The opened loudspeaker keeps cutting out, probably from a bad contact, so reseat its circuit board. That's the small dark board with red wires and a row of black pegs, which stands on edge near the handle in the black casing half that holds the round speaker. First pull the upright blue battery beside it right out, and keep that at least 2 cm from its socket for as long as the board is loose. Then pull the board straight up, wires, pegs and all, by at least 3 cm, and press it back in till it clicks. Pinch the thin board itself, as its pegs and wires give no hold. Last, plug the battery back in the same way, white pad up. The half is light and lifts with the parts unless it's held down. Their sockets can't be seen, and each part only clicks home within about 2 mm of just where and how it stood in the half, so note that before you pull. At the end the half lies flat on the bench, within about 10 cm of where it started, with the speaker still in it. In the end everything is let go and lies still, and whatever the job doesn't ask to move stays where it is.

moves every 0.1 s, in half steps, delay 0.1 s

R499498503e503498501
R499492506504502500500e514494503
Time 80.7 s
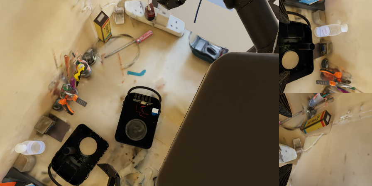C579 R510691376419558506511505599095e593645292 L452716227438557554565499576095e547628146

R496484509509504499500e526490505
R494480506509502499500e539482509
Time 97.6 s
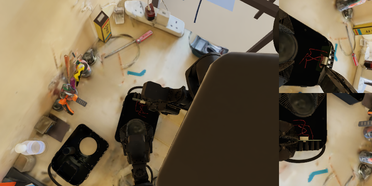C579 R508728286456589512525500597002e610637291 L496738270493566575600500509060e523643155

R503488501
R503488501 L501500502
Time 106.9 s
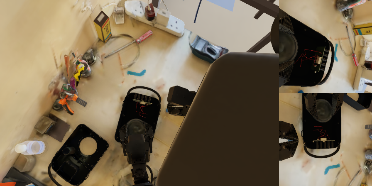C579 R525719281456589512525499597000e625623292 L496738270493566574600501509060e523643155

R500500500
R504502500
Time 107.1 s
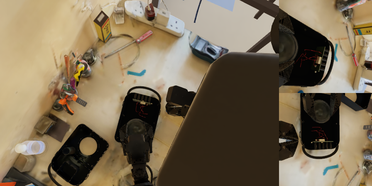C579 R524718280456589512525500597000e625624292 L496738270493566574600501509060e523643155

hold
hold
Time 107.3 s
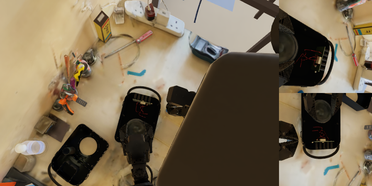C579 R525719280456589512525500597000e625623292 L496738270493566574600501509060e523643155

hold
R507504500502500503514
R513510499504500510513
R528516492504498510528
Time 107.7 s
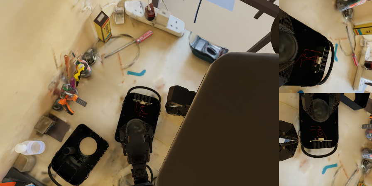C579 R524719281453587513526499597005e626622293 L496738270493566574600501509060e523643155

R536520490504498510521
R532518492502498508526
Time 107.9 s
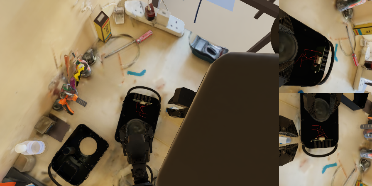C579 R526720281449584515526499597020e628620293 L496738270493566574600501509060e523643155

R531518493501498506517
R518510496500498504510
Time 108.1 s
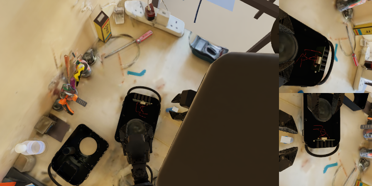C579 R528721281446582516525499597034e629618294 L496738270493566574600501509060e523643155

R513506494
R503500498
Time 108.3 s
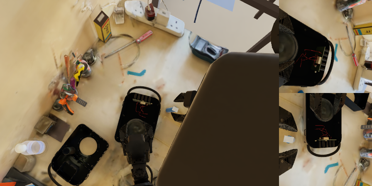C579 R530722280445582515525499597040e630617294 L496738270493566574600501509060e523643155

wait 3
R505510497500510504500
R507520496500522512500
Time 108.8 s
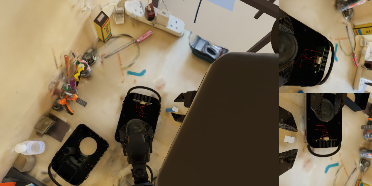C579 R530722281444581516526499597041e630617293 L496738270493566574600501509060e523643155

R515532491498528513495
R515534491499528510495
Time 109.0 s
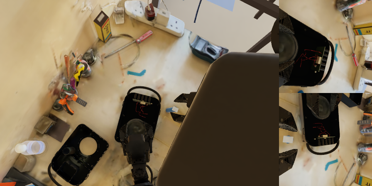C579 R530724281441578521534500594040e630617289 L496738270493566574600501509060e523643155

R507540493499516506500
R498544497
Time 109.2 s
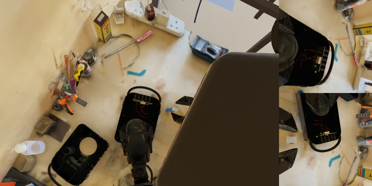C579 R531728280441576526542502591037e629619284 L496738270493566574600501509060e523643155

R491532505500500500490
R490520504500500500490
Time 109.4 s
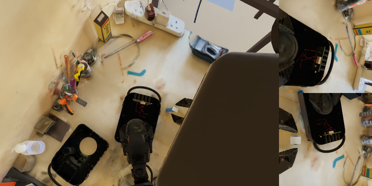C579 R531732280441576526543502590035e628621282 L496738270493566574600501509060e523643155

R494510501500500500466
R496502500500500500470
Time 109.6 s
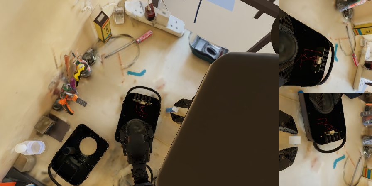C579 R531734280441576526542502591024e627622282 L496738270493566574600501509060e523643155

R497500499500500500481
R497500499500502500482
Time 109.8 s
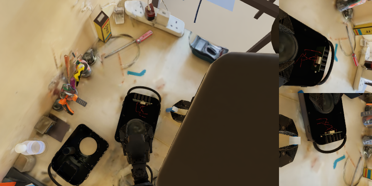C579 R531734280441576526542502591019e627622282 L496738270493566574600501509060e523643155

R497500499500502500482
hold
hold
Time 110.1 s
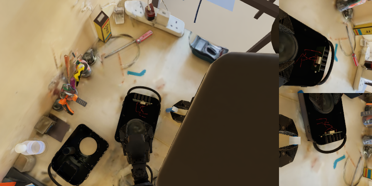C579 R530734280441576526543502590019e627622282 L496738270493566574600501509060e523643155

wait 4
R500476500498492492490
R499450498497484483490
R489426505497478480490
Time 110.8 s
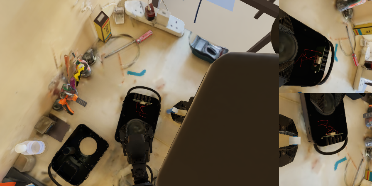C579 R531731279444580523540501592019e628621284 L496738270493566574600501509060e523643155

R483420503495476477490
R473444505497484488490
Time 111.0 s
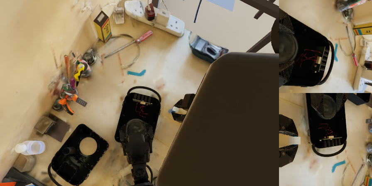C579 R531725278451585517532500595019e629619289 L496738270493566574600501509060e523643155

R463470509499492498490
R477490505498494497490
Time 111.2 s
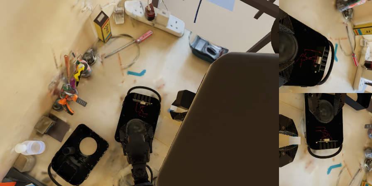C579 R528720279453587514527499596019e628620292 L496738270493566574600501509060e523643155

R477490505
R480492503502498499490
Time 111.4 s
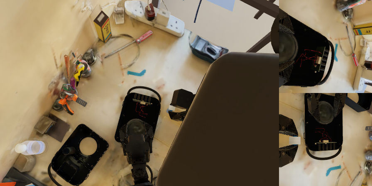C579 R527719279454588512525500597019e627622292 L496738270493566574600501509060e523643155

R484494501
R481492500499498498490
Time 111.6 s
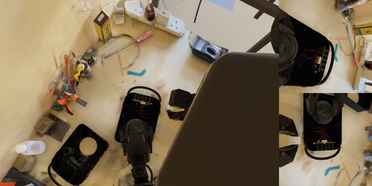C579 R525719279455588512524499597019e626623292 L496738270493566574600501509060e523643155

R484494501
R483492503
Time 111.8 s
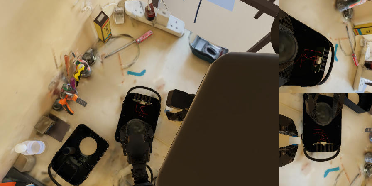C579 R524719278456589511523499597019e624624292 L496738270493566574600501509060e523643155

R492496502
R497498502
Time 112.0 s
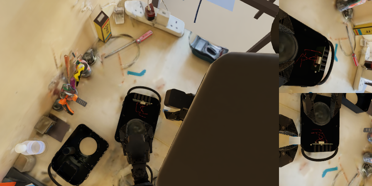C579 R523718279456589512523499597019e624625292 L496738270493566574600501509060e523643155

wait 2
R476498499
R450498495
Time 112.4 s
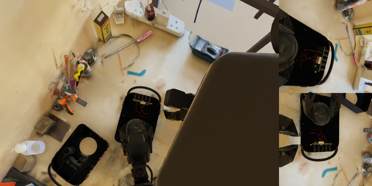C579 R522718279456589512523499597019e623626291 L496738270493566574600501509060e523643155

R443516495
R451538497
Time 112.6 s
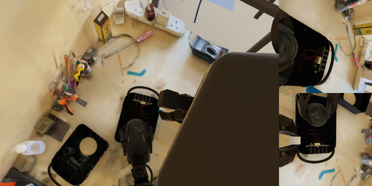C579 R518719278456589512523499597019e619630290 L496738270493566574600501509060e523643155

R476552499
R489554502
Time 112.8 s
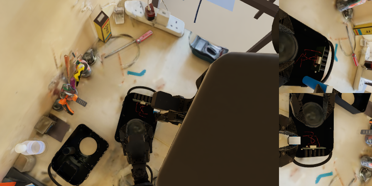C579 R514723278456589512524499597019e616633289 L496738270493566574600501509060e523643155

R500540500
R502522499
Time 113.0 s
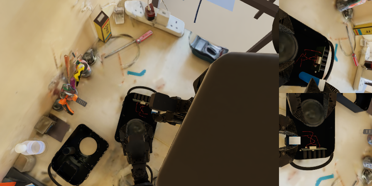C579 R513729278456589512524499597019e614634289 L496738270493566574600501509060e523643155

R499508498
hold
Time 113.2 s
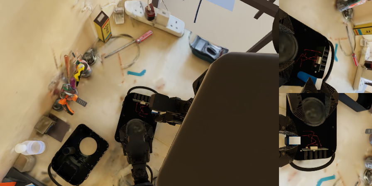C579 R513730278456589512524499597019e614635289 L496738270493566574600501509060e523643155

hold
hold
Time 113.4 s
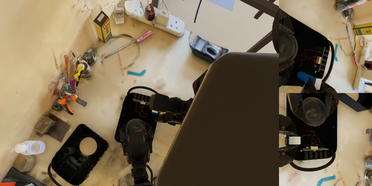C579 R513730278456589512523499597019e614635289 L496738270493566574600501509060e523643155

R500502500
R500506500500498500490
R500508500
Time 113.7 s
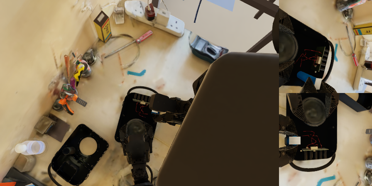C579 R513731278455589511523499597019e613635289 L496738270493566574600501509060e523643155

R500506500
R501508502
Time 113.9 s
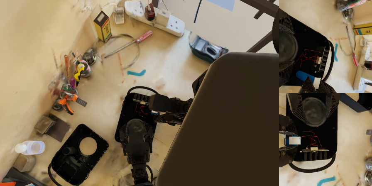C579 R513731278455589511523499597019e613635289 L496738270493566574600501509060e523643155

R503510501
R503510501
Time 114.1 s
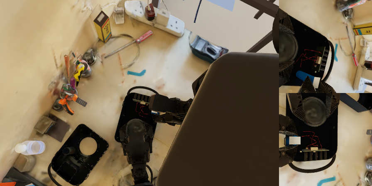C579 R513732278455589511523499597019e613635289 L496738270493566574600501509060e523643155

R500510500
R500508500
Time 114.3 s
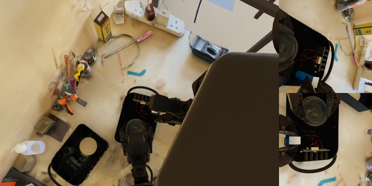C579 R513733278455589511523499597019e613635289 L496738270493566574600501509060e523643155

R503506501
R504506500
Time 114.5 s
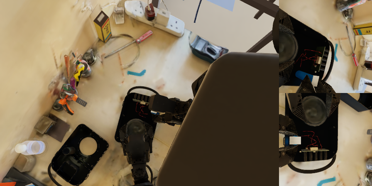C579 R513733278455588512523499597019e613635289 L496738270493566574600501509060e523643155

R504504500
R504504500
R504506500
R504506500
R504504500
R504504500
R504506500
R506506499
R506504499
R504504500
R509506499
R512504500
R511504498
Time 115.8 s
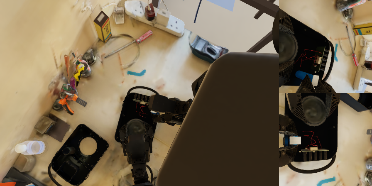C579 R512733278455588512523499597019e613635289 L496738270493566574600501509060e523643155

R509506499
R509504499499498498518
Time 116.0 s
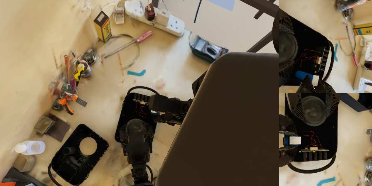C579 R512733278454588511523499597019e613635290 L496738270493566574600501509060e523643155

R509504499499498498518
R507502500499500498515
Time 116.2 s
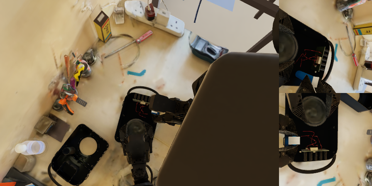C579 R513733278454588511522499598029e613635290 L496738270493566574600501509060e523643155

R503498501501500497507
R503476501 L503480501
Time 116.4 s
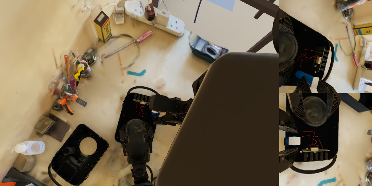C579 R513733278455589511522499598034e613635290 L496738270493566574600501509060e523643155

R497456499 L502460499
R518438496498500501507 L505434481
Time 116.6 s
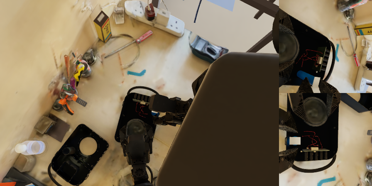C579 R513730278456589511522499598035e614635290 L495737268493568573600501509060e523642153

R544430492500500500507 L507420465
R569434486499500498516 L511422446
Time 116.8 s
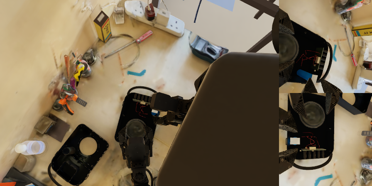C579 R515723277455588511522499597039e617632290 L495731265492568573600501509060e524639148

R581440479499500498513 L514422442
R574454483501500497515 L513436452
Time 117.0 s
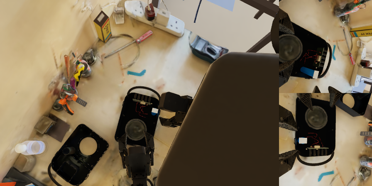C579 R521716276454588511523499597047e623626291 L496724258493568573600501509060e524634141

R561466484498498497510 L509450464
R534482493499498498506 L506468487
